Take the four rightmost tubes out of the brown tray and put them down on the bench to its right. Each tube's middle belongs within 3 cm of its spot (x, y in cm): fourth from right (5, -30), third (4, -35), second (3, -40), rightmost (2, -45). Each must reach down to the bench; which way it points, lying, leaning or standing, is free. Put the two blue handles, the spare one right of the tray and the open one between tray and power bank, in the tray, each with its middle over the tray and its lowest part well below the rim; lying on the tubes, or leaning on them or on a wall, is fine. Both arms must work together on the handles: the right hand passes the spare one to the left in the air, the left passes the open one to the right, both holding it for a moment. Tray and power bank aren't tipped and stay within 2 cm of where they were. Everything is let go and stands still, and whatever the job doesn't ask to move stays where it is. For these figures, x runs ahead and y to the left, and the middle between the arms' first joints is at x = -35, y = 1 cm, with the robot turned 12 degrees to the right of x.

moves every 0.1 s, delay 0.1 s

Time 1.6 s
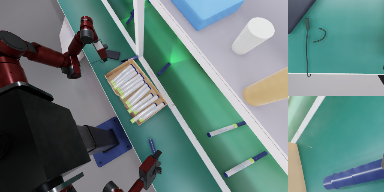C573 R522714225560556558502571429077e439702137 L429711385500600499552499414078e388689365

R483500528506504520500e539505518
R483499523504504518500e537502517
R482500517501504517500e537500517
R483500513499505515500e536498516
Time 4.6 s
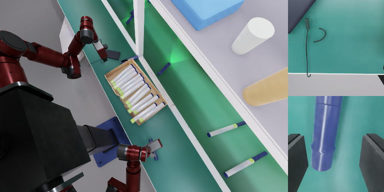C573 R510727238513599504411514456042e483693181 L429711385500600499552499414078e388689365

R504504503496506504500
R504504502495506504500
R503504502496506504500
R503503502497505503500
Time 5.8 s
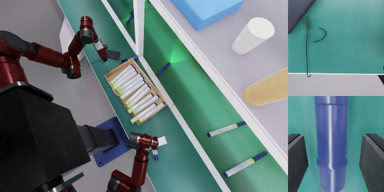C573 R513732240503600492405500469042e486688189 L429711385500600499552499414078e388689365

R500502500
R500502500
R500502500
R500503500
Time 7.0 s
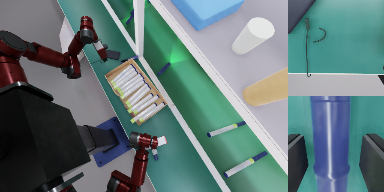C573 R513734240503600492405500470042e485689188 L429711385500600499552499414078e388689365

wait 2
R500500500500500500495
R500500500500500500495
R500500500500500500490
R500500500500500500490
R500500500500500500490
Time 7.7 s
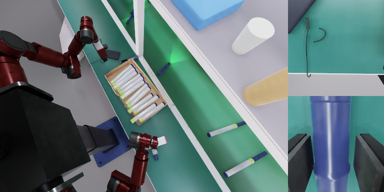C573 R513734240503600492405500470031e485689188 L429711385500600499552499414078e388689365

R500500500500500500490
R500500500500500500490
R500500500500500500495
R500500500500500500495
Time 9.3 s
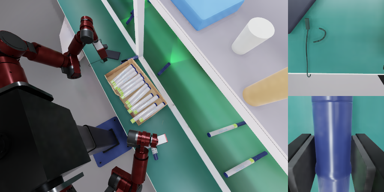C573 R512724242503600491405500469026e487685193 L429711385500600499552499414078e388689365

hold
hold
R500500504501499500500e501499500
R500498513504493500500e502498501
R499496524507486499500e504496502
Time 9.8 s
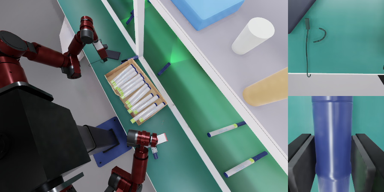C573 R511723244503600493406501467026e487684193 L429711385500600499552499414078e388689365

R497494535510480498500e506493503
R494492544512475496500e507491504
R490489550513471495500e508489505
R485487554514467495500e509487506
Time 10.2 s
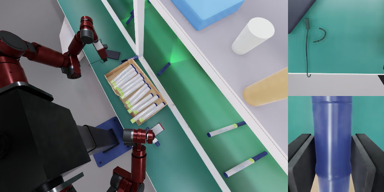C573 R509720261506599511422511439026e490681195 L429711385500600499552499414078e388689365

R480486555514466494500e509486506
R475485553514465493500e509486506
R471485551515465492500e509486506
R468485546515466492500e508486505
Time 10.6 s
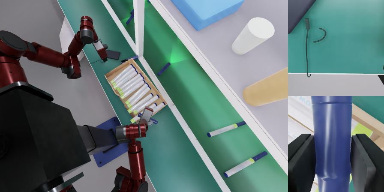C573 R500715281502595532459530414026e493677197 L429711385500600499552499414078e388689365

R466486540513468492500e508486506
R467488534512472493500e507487506
R470489528512475493500e506489504
R474491522511479494500e505490503
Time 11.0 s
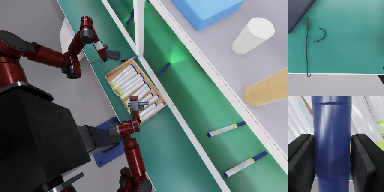C573 R483709301490584553510553416026e496671200 L429711385500600499552499414078e388689365

R479493516508483495500e504491503
R485495511506488496500e503493503
R491497507503494498500e501496502
R498500502e500499501
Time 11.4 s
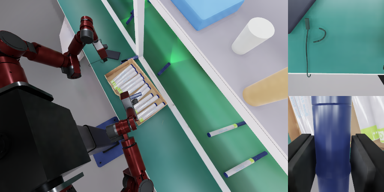C573 R474706307482579559531561427026e498668201 L429711385500600499552499414078e388689365

hold
hold
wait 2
L510501493498500498500e504499496
L535504475493501494500e515498486
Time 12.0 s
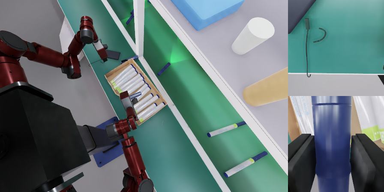C573 R474706307482579559532561428026e498667201 L430711385501600498552498414078e390689364

L565504449486503489500e527494473
L587498424480504485500e536489461
L595487405477504484500e540483454
L590475395476504485500e538478452
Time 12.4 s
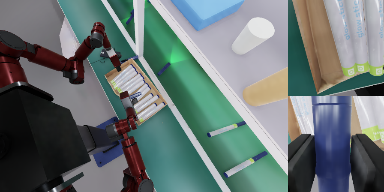C573 R474706307482579559532561428026e498667201 L460712361519595476546470416078e400686353

L575467396478504487500e532476455
L554467412482504491500e523478464
L530477444489503495500e514485477
L511490478496501498500e505494491
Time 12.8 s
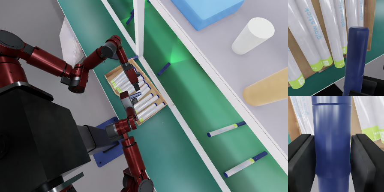C573 R474706307482579559532561428026e498667201 L488700323532580449534441427078e412678337

L502498496
hold
hold
hold
L500503497500500500464
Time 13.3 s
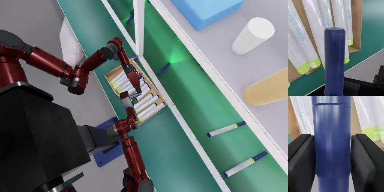C573 R474706307482579559532561428026e498667201 L490698320532579448533439428078e413676335

L500506494500500501464
L500507494500501501480
L500506495499501500495e496505509
L500505495e496506511
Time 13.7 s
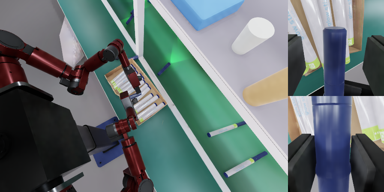C573 R474706307482579559532561428026e498667201 L490700318532579447533438428044e413677335

L499507498
L499505497
L499505496
L500504496
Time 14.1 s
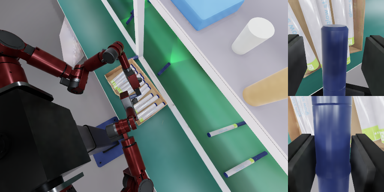C573 R474706307482579559532561428026e498667201 L490703317532579447533438428042e411679337

L500504497e499501508
L500503497500501501500e498502510
L499504499
L500503499
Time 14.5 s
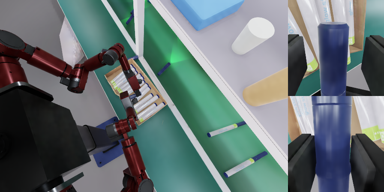C573 R474706307482579559532561428026e498667201 L490704315531579446533438428042e411680338

L500502499
L500502498
L500502498
L499502498e498502507
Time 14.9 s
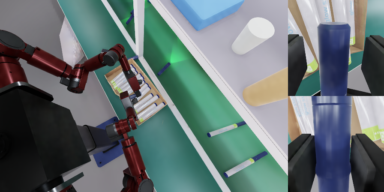C573 R474706307482579559532561428026e498667201 L490705315531579447533439428042e410680339

L500502498e497502508
L500503500
L499502499
L499502499
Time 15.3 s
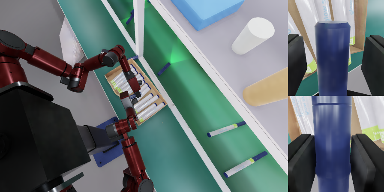C573 R474706307482579559532561428026e498667201 L490706314531579446533438428042e410681340

L500502499
L500502498
L500502498
L500502498
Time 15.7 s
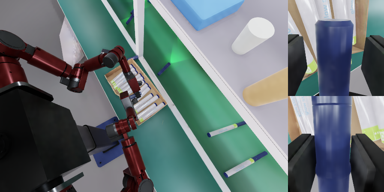C573 R474706307482579559532561428026e498667201 L490706313531579447533439428042e409681340

hold
Le499501505
Le499501506
hold
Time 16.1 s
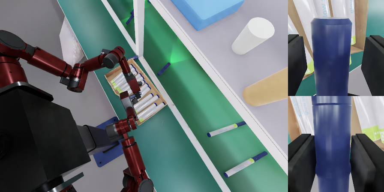C573 R474706307482579559532561428026e498667201 L490707313531579446533438428042e409681340

hold
hold
L500500500500500500495
L500500500500500500495
L500500500500500500490
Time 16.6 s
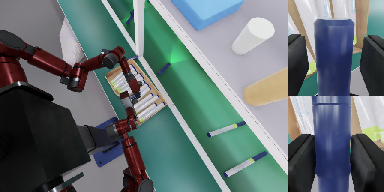C573 R474706307482579559532561428026e498667201 L490707313530579446533439428039e409681341

L500500500500500500490
L500500500500500500490
L500500500500500500490
L500500500500500500490
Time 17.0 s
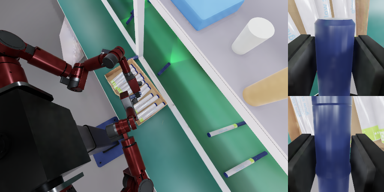C573 R474706307482579559532561428026e498667201 L490707313530579447533439428026e409681341

L500500500500500500490
L500500500500500500495
L500500500500500500495
L500500500500500500495
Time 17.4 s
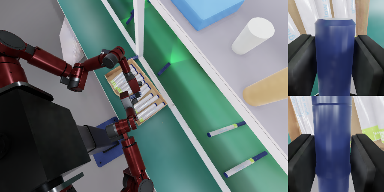C573 R474706307482579559532561428026e498667201 L490707313530579447533439428026e409681341

L500500500500500500505
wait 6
R500500500500500500514
R500500500500500500512
hold
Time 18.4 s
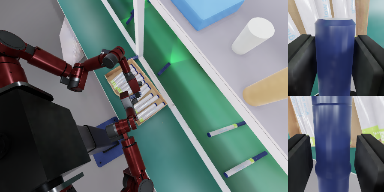C573 R474706307482579559532561428036e498667201 L490707313530579447533439428026e409681341

hold
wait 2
R500496497
R501493494
R503492494
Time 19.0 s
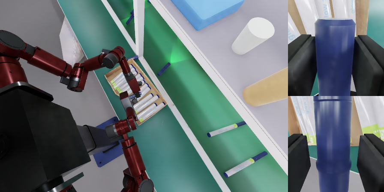C573 R474705306482579559533561428038e498668201 L490707313530579447533439428026e409681341

R503491494e493511498
R503491494e490514499
R498492495
R501492493
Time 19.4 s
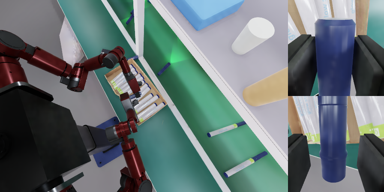C573 R475702304482579559533561428038e497670200 L490707313530579447533439428026e409681341

R502493492
R502496496e496506498
Re494506501
hold
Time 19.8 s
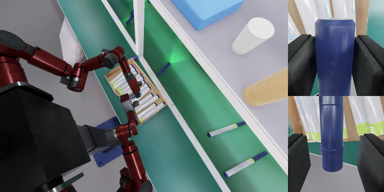C573 R476699302482579559533561428038e497671199 L490707313530579447533439428026e409681341

hold
hold
L495508514505498503500e499501506
L481525550517493512500e496500521
L464535590529486520500e493499538
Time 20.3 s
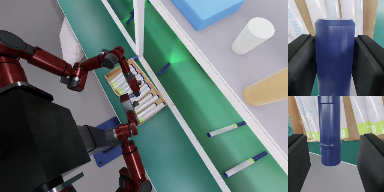C573 R476699302482579559532561428038e496672199 L488710319528584453538446425026e408681344

L455529612535480521500e490497546
L455516607534480518500e489495543
L468505573523486511500e492495529
L487500530509495504500e496498512
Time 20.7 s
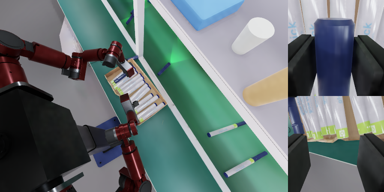C573 R476699302482579559532561428038e496672199 L470720359507600500567496426026e405680359

L497500506
hold
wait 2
L500503500
L500506500
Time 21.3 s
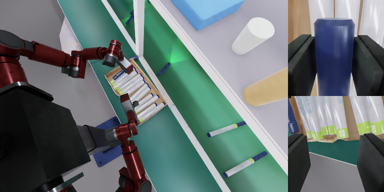C573 R476699302482579559532561428038e496672199 L468720363505600505569500428026e404679361

L499507501
L499506501
L499506500
L499505500
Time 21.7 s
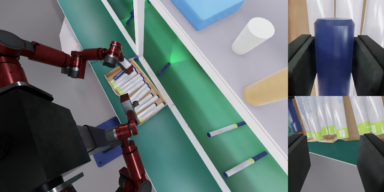C573 R476699302482579559532561428038e496672199 L468722364505600505569500428026e403680361

L500505500
L500505500
L499504500
L499503501
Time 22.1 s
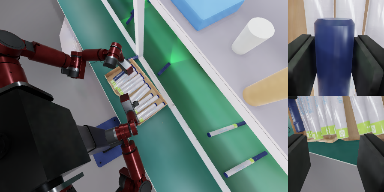C573 R476699302482579559532561428038e496672199 L467724363505600505569500428026e403681361

L500503501
L500503500
L500502500
L500502500
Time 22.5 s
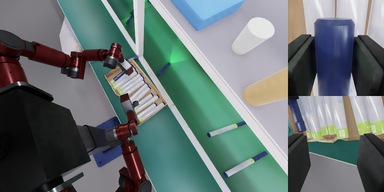C573 R476699302482579559532561428038e496672199 L467725364505600505569500428026e402681361

L500503500
L500503500
L499503500
L499503500
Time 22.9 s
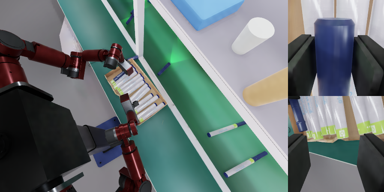C573 R476699302482579559532561428038e496672199 L467726364505600505569500428026e402682361

L500502500
L500502500
L500503500
L500503500
